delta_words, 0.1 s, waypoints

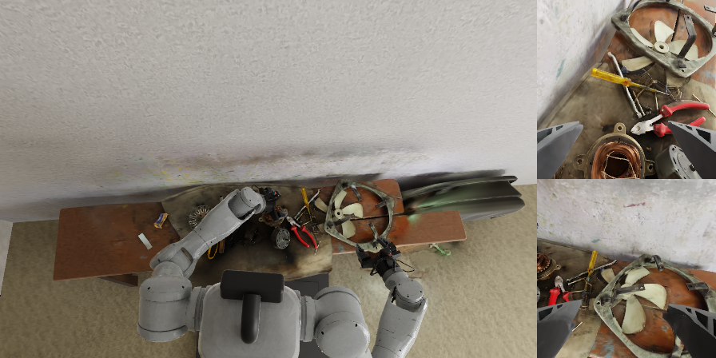R 395 1231 154, -24 60 76, 96 2 29, 79. L 66 1321 328, 59 79 17, 42 -12 -90, 79. Camera 1494, 1 95 32, 100 -1 0

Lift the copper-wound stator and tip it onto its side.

L left 18 down 49 near 18 tipaway 1 cw 4 tipleft 11
